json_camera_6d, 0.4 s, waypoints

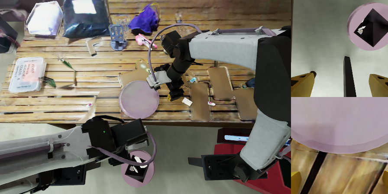R 78 -39 612, -30 50 81, -44 -83 35, 93. L -86 176 522, 5 36 93, 24 90 -36, 65. Camera 1037, 1 -37 -93
{"right": {"position": [0.078, -0.039, 0.612], "rotation": [-0.845, 0.250, -0.472, -0.439, -0.829, 0.347], "gripper": 0.093}, "left": {"position": [-0.086, 0.176, 0.522], "rotation": [0.968, -0.245, 0.042, 0.244, 0.902, -0.356], "gripper": 0.065}}

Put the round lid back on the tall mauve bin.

{"right": {"position": [0.078, -0.039, 0.611], "rotation": [-0.845, 0.250, -0.472, -0.439, -0.829, 0.347], "gripper": 0.094}, "left": {"position": [-0.093, 0.108, 0.492], "rotation": [0.944, -0.327, -0.048, 0.290, 0.889, -0.354], "gripper": 0.076}}
